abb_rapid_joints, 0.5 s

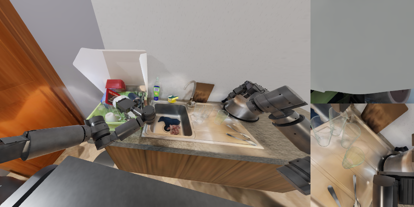R joints -39 75 -135 99 142 95 79, 651 -427 291, 46 33 -82, -38 91 16, 117, tips -60 -32 151, -99 -164 147, -74 -184 143, -6 -90 64. L joints -141 -102 -45 53 69 -108 103, 549 359 125, 25 8 -96, -1 100 8, 66, tips -58 70 137, -73 153 129, -39 154 127, -11 105 33. Torso joints 64. Base. Head 12 36. Camera 52 14 600, 79 17 -59, 21 -98 0
T_ROB_R: MoveAbsJ [-39.0,74.7,-135.4,98.7,141.6,94.6,79.1], vmax, fine, tool0;
T_ROB_R: g_MoveTo 116.6;
T_ROB_R: Set_thumb [-59.6,-31.6,151.2];
T_ROB_R: Set_index [-98.7,-163.8,146.7];
T_ROB_R: Set_middle [-74.3,-183.8,143.3];
T_ROB_R: Set_ring [-5.7,-90.0,63.5];
T_ROB_L: MoveAbsJ [-140.7,-102.3,-44.6,52.6,69.3,-107.8,102.8], vmax, fine, tool0;
T_ROB_L: g_MoveTo 66.4;
T_ROB_L: Set_thumb [-57.6,70.3,137.1];
T_ROB_L: Set_index [-72.9,153.3,129.3];
T_ROB_L: Set_middle [-39.2,154.2,127.3];
T_ROB_L: Set_ring [-10.9,104.6,32.6];
Set_torso [64.1];
Set_base [0.0,0.0,0.0];
Set_head [12.0,36.1];

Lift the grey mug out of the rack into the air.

T_ROB_R: g_MoveTo 117.6;
T_ROB_R: Set_thumb [-59.4,-32.3,151.0];
T_ROB_R: Set_index [-98.3,-163.2,146.8];
T_ROB_R: Set_middle [-74.0,-183.3,143.4];
T_ROB_R: Set_ring [-5.7,-90.1,63.9];
T_ROB_L: MoveAbsJ [-140.7,-101.3,-43.9,55.8,68.6,-108.6,105.0], vmax, fine, tool0;
T_ROB_L: g_MoveTo 15.5;
T_ROB_L: Set_thumb [-57.4,70.5,136.9];
T_ROB_L: Set_middle [-39.1,154.1,127.3];
T_ROB_L: Set_ring [-11.0,104.7,32.3];
Set_head [11.9,36.0];
